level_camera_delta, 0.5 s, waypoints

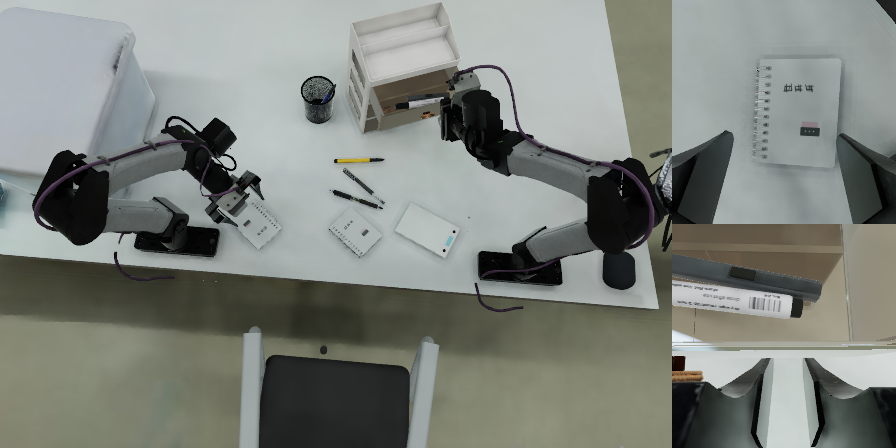R 287 901 614, -21 49 85, 96 -7 28, 24. L -198 975 397, 61 66 -43, -67 15 -72, 86. Camera 1036, 2 94 35, 100 -2 0

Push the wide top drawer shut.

R473474560509498508501 L497504495500503501501
